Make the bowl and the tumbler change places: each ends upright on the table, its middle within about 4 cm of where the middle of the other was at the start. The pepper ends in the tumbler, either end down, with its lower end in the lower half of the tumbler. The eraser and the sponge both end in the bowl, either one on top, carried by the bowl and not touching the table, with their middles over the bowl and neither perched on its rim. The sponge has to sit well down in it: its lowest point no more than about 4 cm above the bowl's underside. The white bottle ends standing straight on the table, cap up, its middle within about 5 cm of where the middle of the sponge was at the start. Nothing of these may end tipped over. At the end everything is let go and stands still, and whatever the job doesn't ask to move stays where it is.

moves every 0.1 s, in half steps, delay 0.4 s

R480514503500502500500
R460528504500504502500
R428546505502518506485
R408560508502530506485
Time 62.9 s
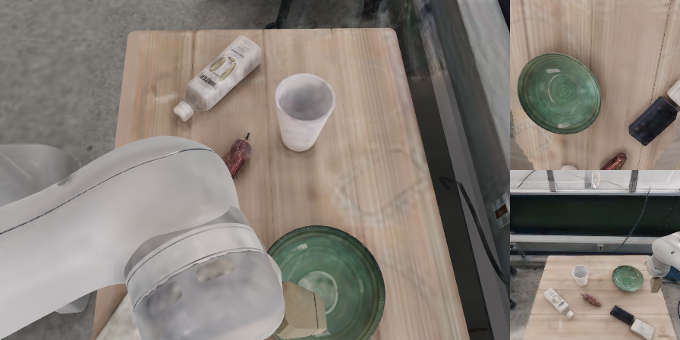C563 R500634268511599496401511498160e401534249

R392570508502536510475
R388574510504542512482
R387578512504542512474
R387580512504542512482
R404574510502534510481
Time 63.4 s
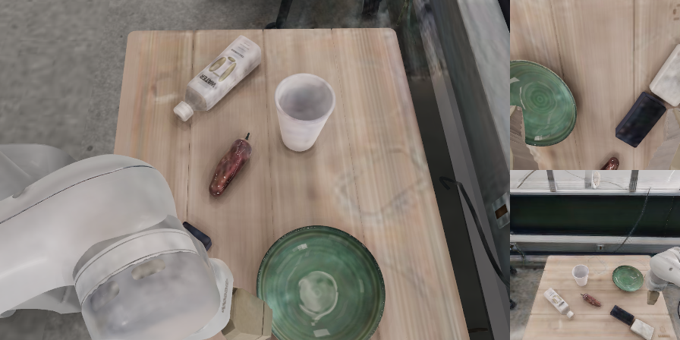C563 R485645270507600496401508515142e395533248

R416570509502528508488
R442560508502516504492
R462552505502506502500
R482528503
R490510500
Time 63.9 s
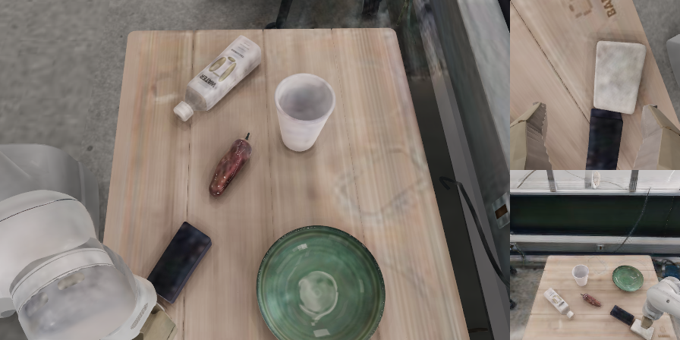C563 R459664272496600497414498550106e388535245

R496502498
hold
hold
hold
hold
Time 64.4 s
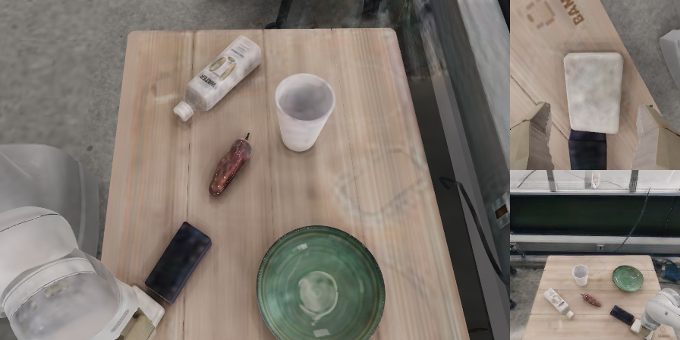C563 R453672273495600499416497554101e388538243

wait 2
R498524500
R498546500
R496554502
R498550504
R500536504
R500526504
R500512502500500502460
R500504502500500502460
R502500502500500500460
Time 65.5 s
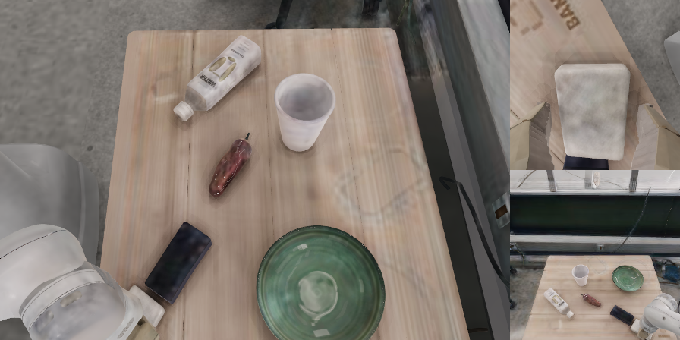C563 R452682272495600499416497555101e392544240

R504498502500500500467
R504498502500500500475
R502500500500500500475
R502500500500500500475
R502474500
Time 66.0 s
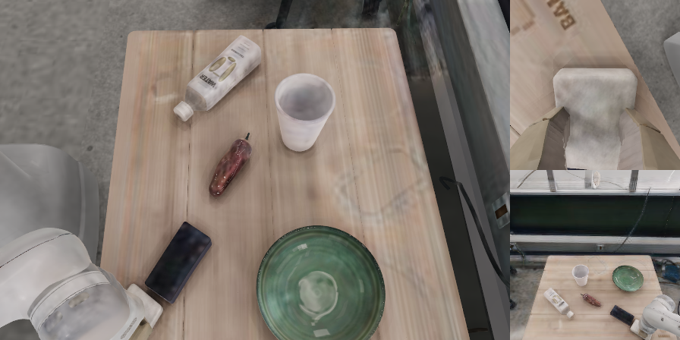C563 R452685273494600498416496555061e394545239

R500450500
R504430498
R504424498
R506452496
R504482496
hold
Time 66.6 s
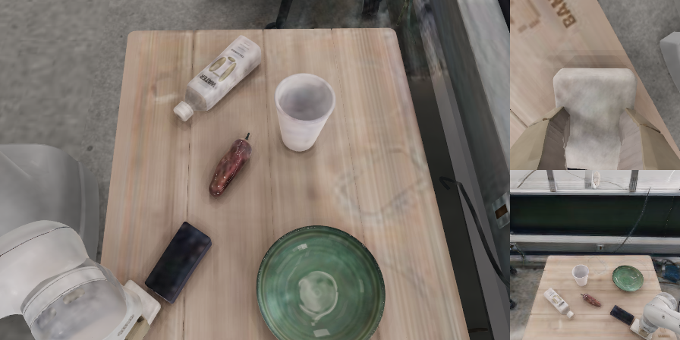C563 R452679273494600499416495554061e392542241

hold
R522490505
R544480508
R581470515500494498490
R603464516500490500490
R621466523500488500490
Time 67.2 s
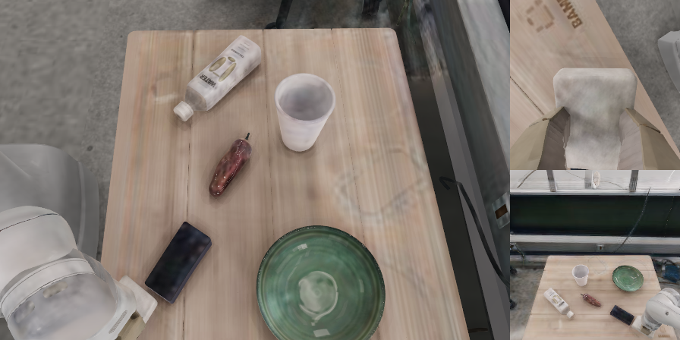C563 R453671273494600498416496555061e389537244

R629472525500486500490
R633486527502486500490
R633496527502486500490
R633512527500486500490
R633520529500486500490
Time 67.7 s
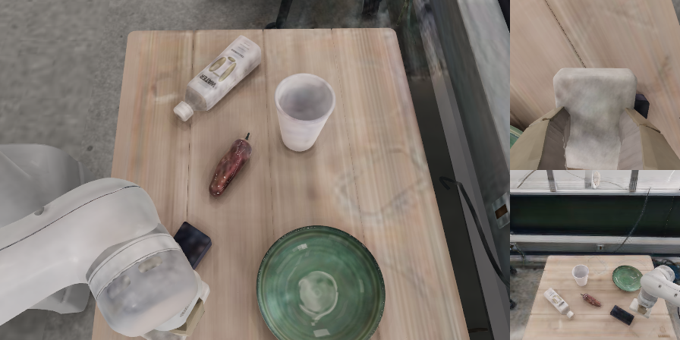C563 R476662276495600497413497549061e403540246

R627536527500484500490
R623546525500486500490
R591564520500490502490
R561576516500494502490
R530568507
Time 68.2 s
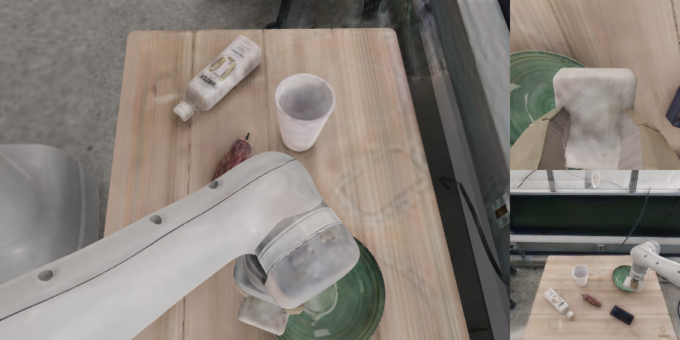C563 R511662282496600498407497537061e428551253

R510554502
R502534498
R500524498
R502510500500500500524
R502504500500500500524
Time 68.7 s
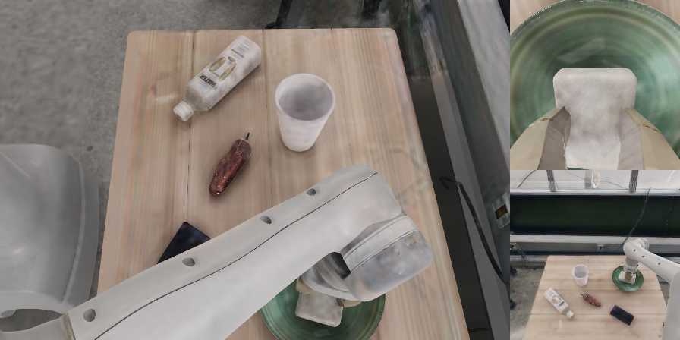C563 R528677286495600498405496531061e446565260

R502502500498500500518
hold
hold
hold
hold
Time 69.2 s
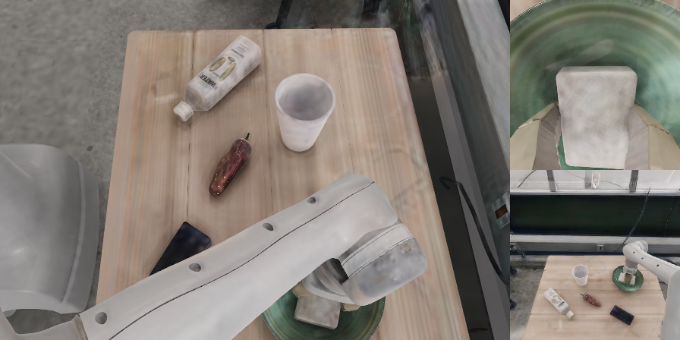C563 R528681285495600498405496531082e447567260

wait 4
R498476500
R498450500
R484418505502502498500
R462404511502506498500
R421422517500512498500
R389446526500516498500
R373468525500516498506
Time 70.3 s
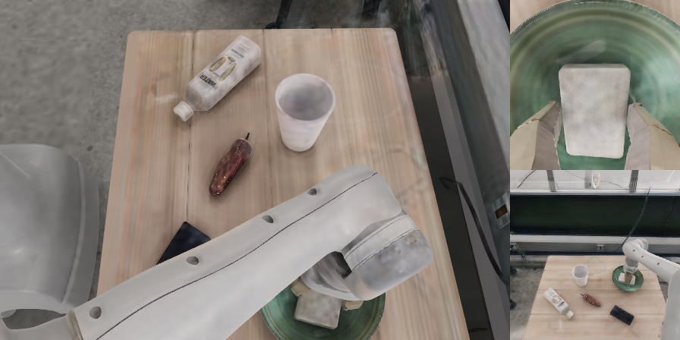C563 R527675286494600497405496532083e445563260

R371478525500516498506
R369494527500516498505
R371504527500516498500
R385516522500514500500
R403524518500510500500
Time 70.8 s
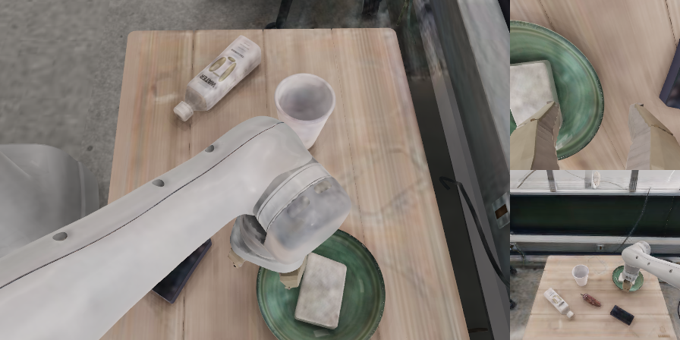C563 R502662292494600498410496544087e427548254

R435534514
R464538509500502498500
R484524505
R494508504
hold
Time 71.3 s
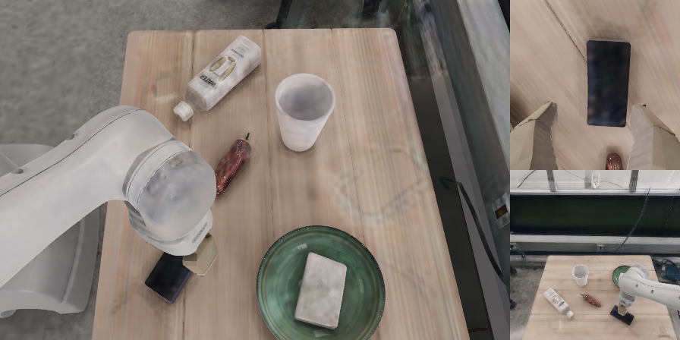C563 R474667298494600498416496554090e412541251

hold
hold
hold
hold
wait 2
R500522500
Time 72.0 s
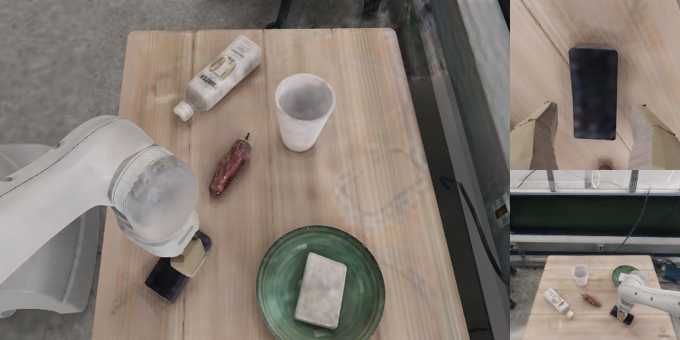C563 R470671298495600498417497555090e413542250

R500546500
R494556500
R496554502
R496540500
R496528500
R498514500500500502460
R498506500500500502460
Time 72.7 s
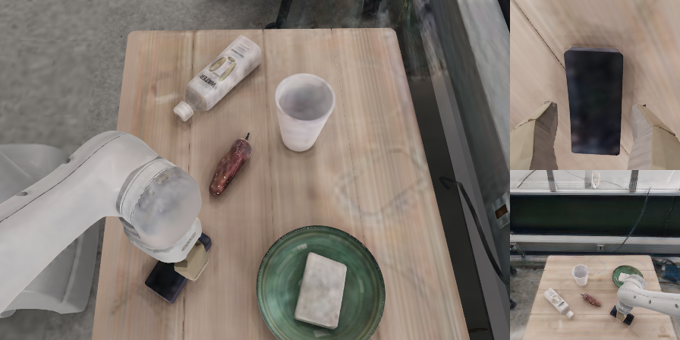C563 R471679299495600498417497555090e416546249

R500500498500500500460
R500500498500500500472
R500500498500500500478
R500500498500500500478
R500500500500500500478
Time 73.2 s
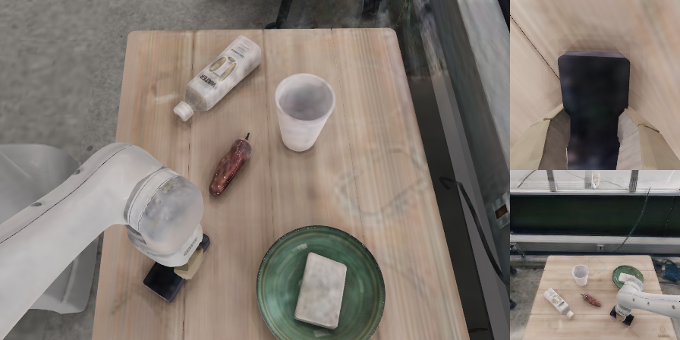C563 R470684299495600499417496555056e419550248

R500472500
R502444500
R506424498
R506418500
R504448500
R506482500
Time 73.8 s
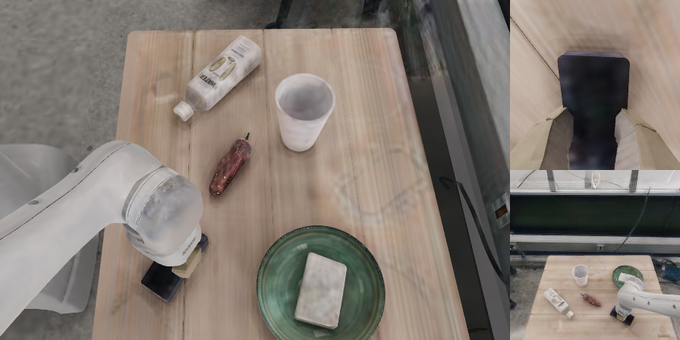C563 R469681299494600499417495555053e418548248

hold
hold
R520488497
R538478491500496500490
R571466485500488500490
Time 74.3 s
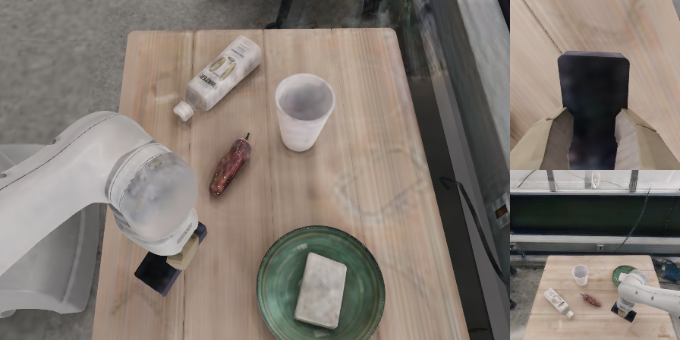C563 R470669299495600499417496555053e411541250

R595458482500480500490
R615464480500472500490
R621474479500468500490
R625494479500468500490
R627506477500468500490
R621524479500468500490
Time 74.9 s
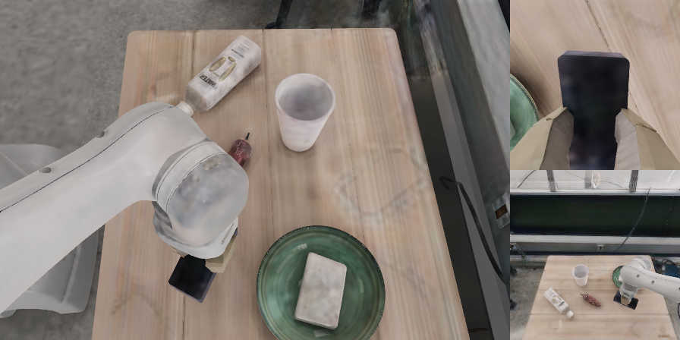C563 R486661295495600498410496544053e417542252

R617534481500470500490
R585556487500478502490
R554572494500486502490
R524564497500494502490
R508550500
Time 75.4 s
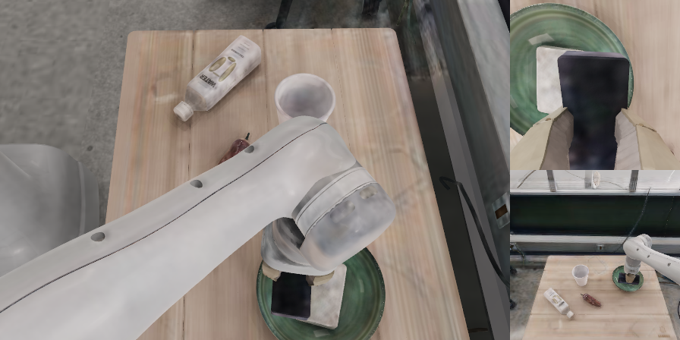C563 R518660288496600496401497515053e434552257

R502532500
R500522500
R500510500500500500528
R500504500500500500528
R502502498500500500521
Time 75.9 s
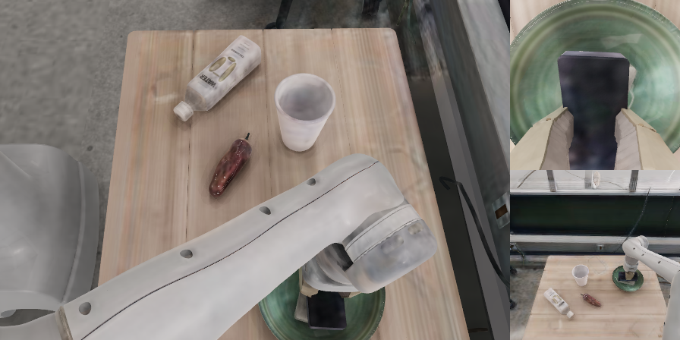C563 R527673287496600496400496506053e445563260

R502502498500500500505
hold
hold
hold
hold
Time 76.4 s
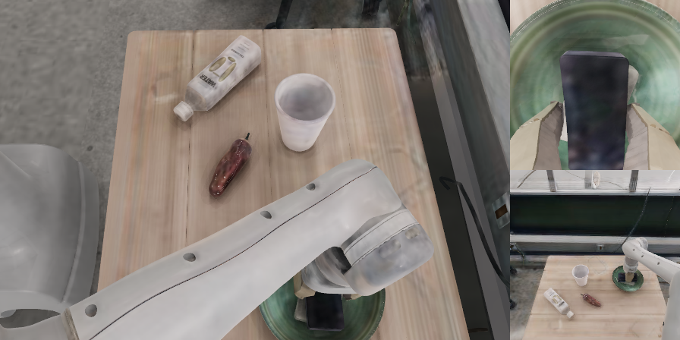C563 R527675287496600496400496506079e445564260

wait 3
R500476500
R498452500
R478428499501498482492
R452420498501496468492
R411436485500494450480
R387460484500492438484
R375480477500494444481
R387492478500496452488
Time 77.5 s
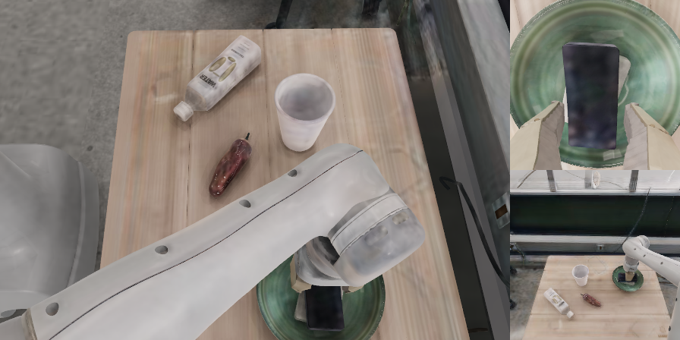C563 R525667288503600497400503505075e438557257

R420510487501496470491
R448524492500498488500
R478518499
R490508504
R498500504
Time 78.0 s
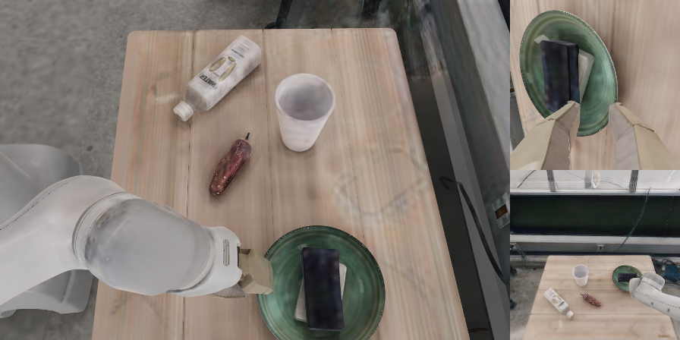C563 R500660285549587499413549500047e400541245

hold
R496500502
hold
hold
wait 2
R518526501
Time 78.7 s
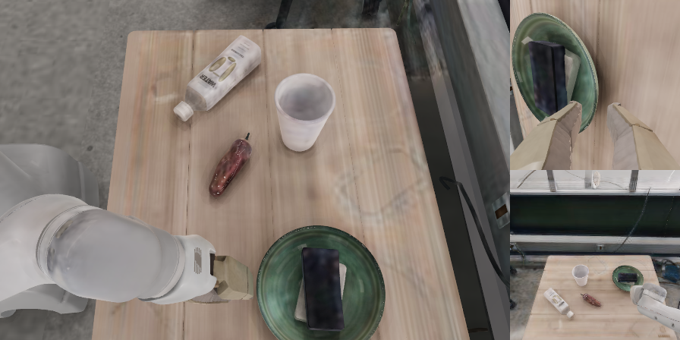C563 R496662284552585499415552500045e395543242

R536552501
R540568504
R540566504
R530550503
R518536505
R510516500500500500460
R504508498500500500460
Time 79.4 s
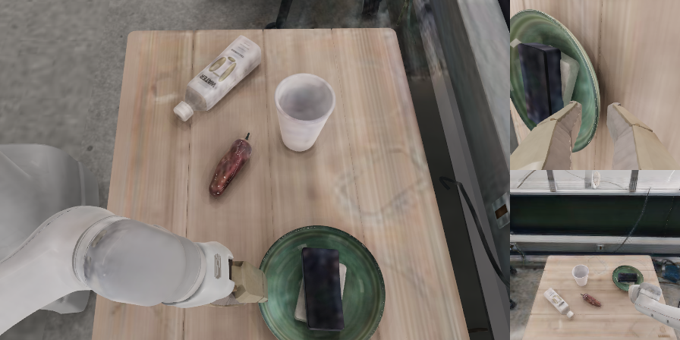C563 R502671285553585499415553499045e402551240

R502502496500500500470
R502502496500500500490
R502500496500500500493
R502500498500500500493
R502500498500502500493
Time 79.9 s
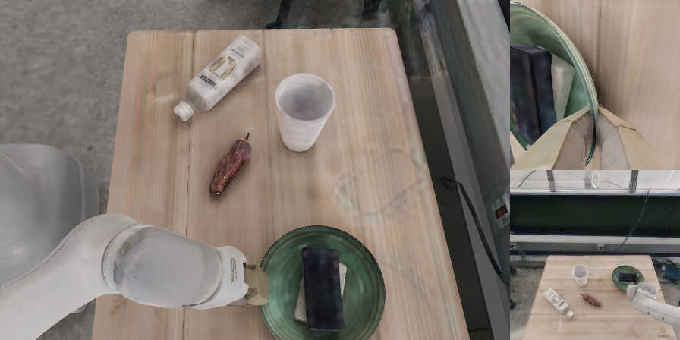C563 R505677285553585500415553499009e408557239

R502480498
R502460498
R504438500
R506428502
R508450504
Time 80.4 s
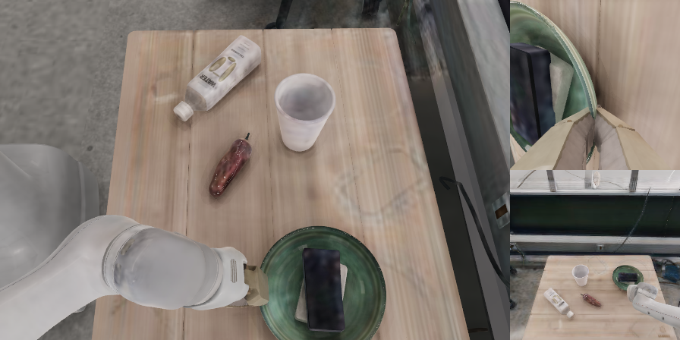C563 R505677285552585500415552500008e407556239

R506476502
R504492504
R504492504
R504492506
R504492506
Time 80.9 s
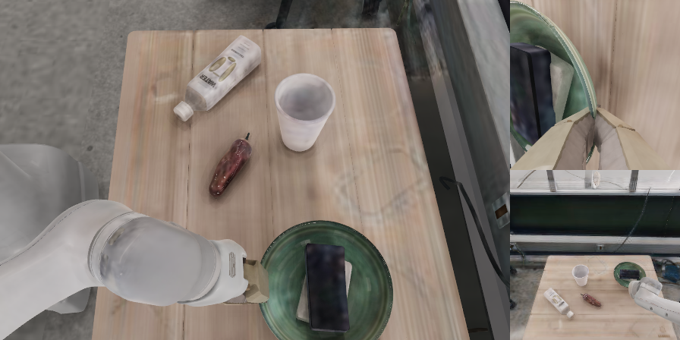C563 R505667284552586499414552500008e404549241

R504492504
R502496502
hold
hold
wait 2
R474498505
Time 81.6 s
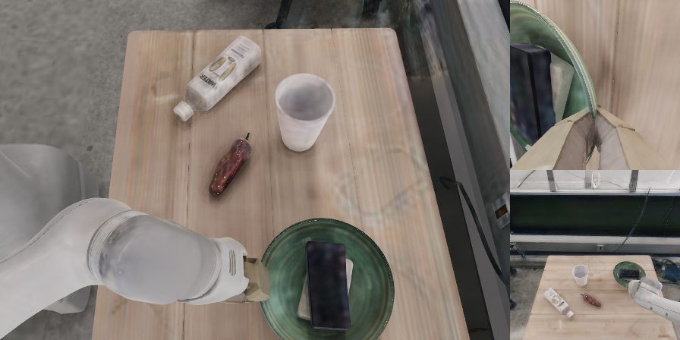C563 R505666285552585499415552500008e402548241

R448498510
R407496516
R381494521
R363500523
R359502523
R375520519
R395534516
R436546512
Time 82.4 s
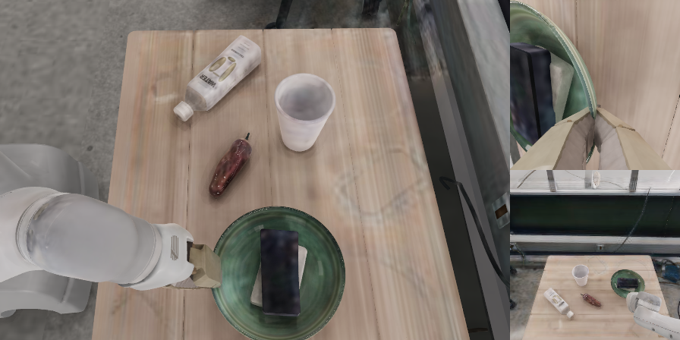C563 R485666290552585500415552500008e391546240

R470550507
R492538504
R492532502
R496516500500500500537
R498508500500500500537
